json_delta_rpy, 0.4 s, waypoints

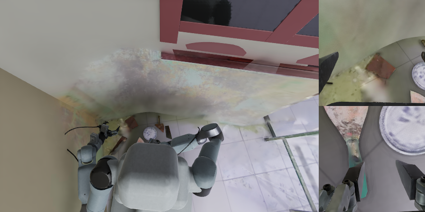R 190 43 82, 17 32 -93, 88 -47 1, 43. L 287 336 358, 76 -21 -61, -25 -97 2, 101. Camera 71 -17 1433, 34 2 -94, 8 -100 1

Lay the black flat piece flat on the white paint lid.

{"right": {"position": {"x": 31.6, "y": -38.9, "z": -2.9}, "rotation": {"roll": 1.7, "pitch": -1.6, "yaw": -13.5}, "grip": 0.51}}
